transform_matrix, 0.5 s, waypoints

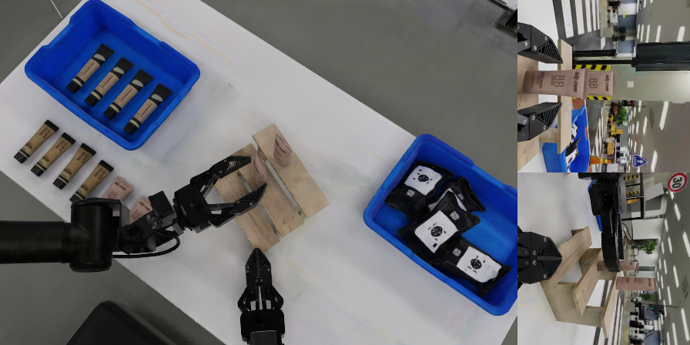R 416 -75 57, 76 63 -19, 64 -77 0, 0. L 534 13 122, 91 -41 0, -41 -91 0, 56. Camera 309 -149 1027, 24 17 -96, 58 -81 0
right matrix: 0.143 0.639 0.755 0.416 0.119 -0.769 0.628 -0.075 0.983 0.000 -0.186 0.057; gripper: 0.000
left matrix: 0.000 -0.407 0.913 0.534 -0.003 -0.913 -0.407 0.013 1.000 -0.003 -0.001 0.122; gripper: 0.056

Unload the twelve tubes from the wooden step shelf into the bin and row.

right matrix: 0.163 0.639 0.752 0.413 0.130 -0.770 0.625 -0.077 0.978 -0.004 -0.208 0.049
left matrix: -0.002 -0.405 0.914 0.542 -0.004 -0.914 -0.405 0.011 1.000 -0.004 0.000 0.120; gripper: 0.039
